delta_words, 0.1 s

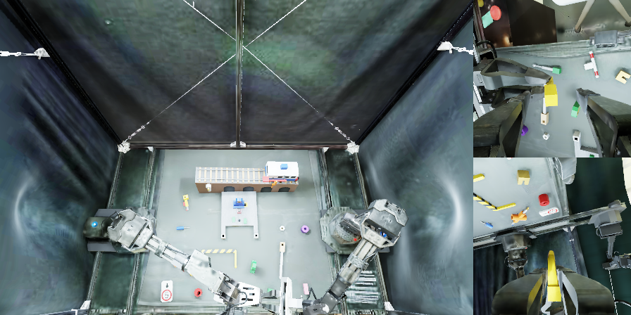R 76 1013 -43, -89 46 4, -15 -20 -97, 9. L 47 985 -38, 43 87 -25, -89 45 5, 49. Camera 1228, 0 90 44, 100 0 0

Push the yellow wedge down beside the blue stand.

R right 0 tipaway 0 close 9 L up 1 away 1 tipaway 0 open 1
